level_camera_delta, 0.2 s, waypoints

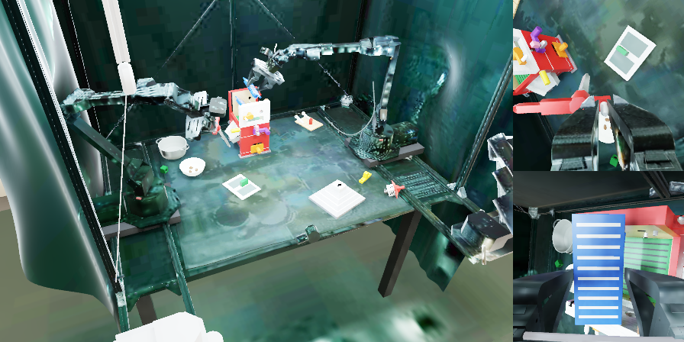R -10 659 1372, -69 71 13, 70 61 38, 46. L -140 639 1025, 46 79 41, -11 51 -85, 7. Camera 936, 0 62 78, 100 0 0

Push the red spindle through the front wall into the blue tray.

R501506500500500500454 L500500500500500500493
